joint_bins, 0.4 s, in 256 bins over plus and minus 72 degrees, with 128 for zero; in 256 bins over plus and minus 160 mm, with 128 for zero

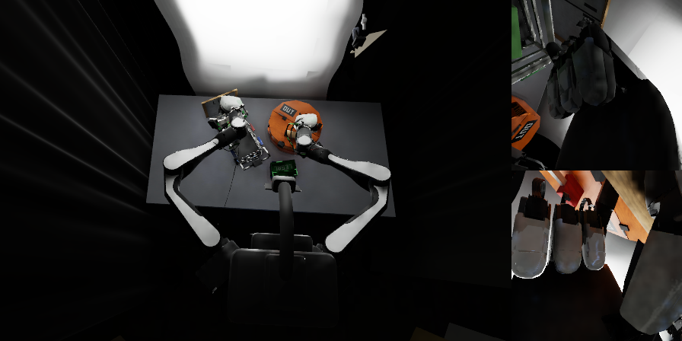R joints -23 -77 67 -75 -57 21, 509 -148 98, 4 17 -98, -98 22 -1, 28, tips 31 101 74, 33 47 80, 25 75 10, 40 75 -2, 55 74 -17. L joints 15 -81 80 72 58 -11, 564 185 125, 14 -34 -93, 96 28 4, 79, tips 29 -128 72, 32 -23 77, 16 -73 11, 30 -72 -4, 44 -72 -18. Camera -34 59 1192, 31 0 -95, 5 -100 2

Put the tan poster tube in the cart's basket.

134 128 126 133 124 121 26 128 128 128 128 128 128 128 128 128 128 128 128 128 128 128 126 137 125 118 120 138 226 128 128 128 128 128 128 128 128 128 128 128 128 128 128 128
